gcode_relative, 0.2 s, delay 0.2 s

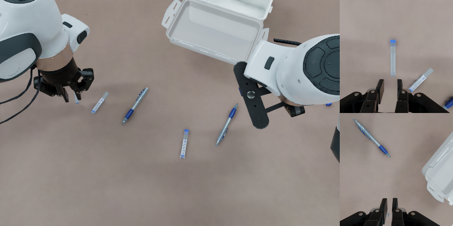R 371 -245 159, 44 -12 -89, 86 34 38, 13. L 402 230 50, 0 1 -100, 20 -98 -1, 26. Camera 0 -3 799, 43 -1 -90, 0 -100 1

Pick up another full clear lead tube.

T1 G91 G1 X0.0 Y0.0 Z0.0 A0.0 B0.0 C0.0 S12.0
T2 G91 G1 X6.2 Y0.4 Z-8.1 A0.0 B0.0 C0.0 S25.8
